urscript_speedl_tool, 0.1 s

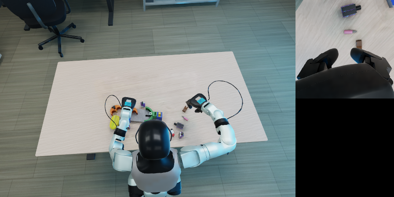R 254 930 425, 0 100 0, -75 0 66, 23, tips -11 67 126, -10 97 124, -47 42 56. L -128 996 463, -1 100 9, 36 -8 93, 0, tips 7 77 122, 8 84 125, 46 40 54. Camera 1105, -2 88 47, 100 2 0

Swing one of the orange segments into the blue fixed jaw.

speedl(in_tool([0.000, 0.000, 0.000, 0.00, 0.00, 0.00]), a=5) # right
rq_move(185) # right
set_thumb([0.000, 0.000, 0.000]) # right
set_index([0.000, 0.000, 0.000]) # right
set_middle([0.000, 0.000, 0.000]) # right
speedl(in_tool([-0.031, -0.009, 0.004, -0.08, 0.22, 0.54]), a=5) # left
rq_move(255) # left
set_thumb([0.000, 0.000, 0.000]) # left
set_index([0.000, 0.000, 0.000]) # left
set_middle([0.000, 0.000, 0.000]) # left
